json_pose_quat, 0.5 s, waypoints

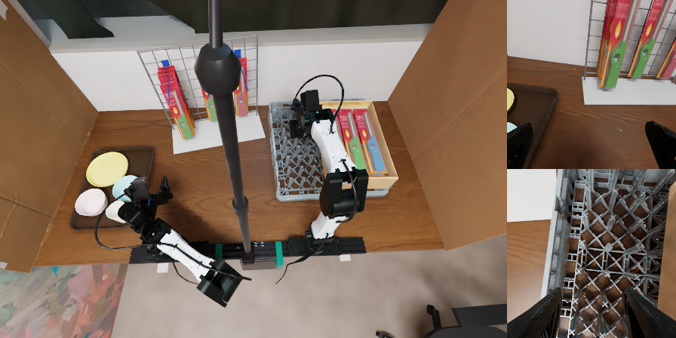R 408 -212 224, 52 7 -85, 12 -99 -1, 49. L 223 337 200, 99 6 -13, 7 -99 12, 91. Camera -186 -19 976, 49 -1 -87, -4 -100 -1
{"right": {"position": [0.408, -0.212, 0.224], "rotation": [0.022, -0.960, -0.055, -0.273], "gripper": 0.049}, "left": {"position": [0.223, 0.337, 0.200], "rotation": [0.021, 0.750, 0.067, 0.658], "gripper": 0.091}}

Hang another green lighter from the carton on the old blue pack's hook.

{"right": {"position": [0.387, -0.418, 0.213], "rotation": [-0.014, -0.997, -0.019, -0.079], "gripper": 0.050}, "left": {"rotation": [0.022, 0.750, 0.067, 0.658]}}
